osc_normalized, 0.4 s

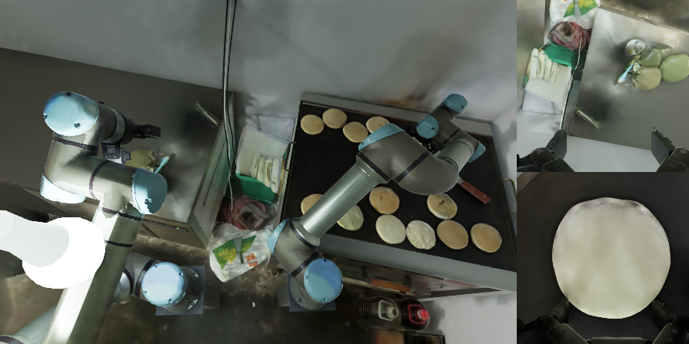R 596 -782 3, 0 0 -100, -83 -56 0, 88. L 375 294 434, 47 1 -88, -2 100 0, 88. Camera -84 -20 1094, 46 -3 -89, -2 -100 2

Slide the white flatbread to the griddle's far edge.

[0.038, -0.062, 0.004, 0.000, 0.000, 0.000, -1.00, 0.000, 0.000, 0.000, 0.000, 0.000, 0.000, -1.00]
